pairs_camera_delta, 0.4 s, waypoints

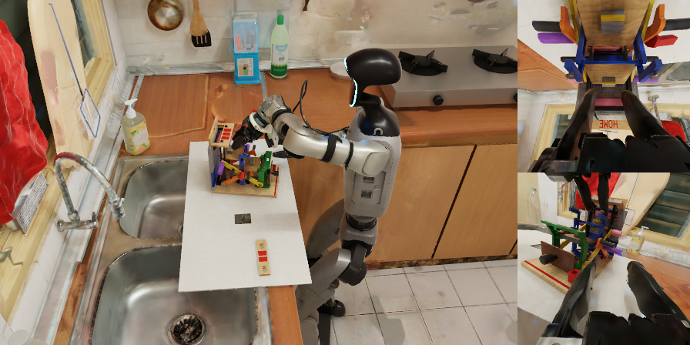R 48 -77 1431, -95 11 -29, -28 -75 60, 44. L -67 -88 1303, -65 54 54, -11 63 -77, 34. Camera 919, 0 -77 -64

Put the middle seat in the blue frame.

R: position x=+0 y=+0 z=+0 rotation rx=+0.1 ry=+0.0 rz=+0.0 grip=+1 | L: position x=+16 y=-9 z=-9 rotation rx=-0.1 ry=+0.4 rz=-0.5
